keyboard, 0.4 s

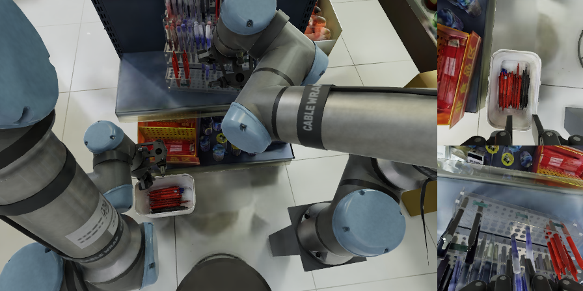R 5 513 486, -13 87 48, -97 -1 -25, 17. L -220 782 252, 8 100 4, 21 2 -98, 24. Camera 1250, 0 91 42, 100 0 0

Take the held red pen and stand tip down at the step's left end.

R> d29 r4 s9 i3 q2 j1
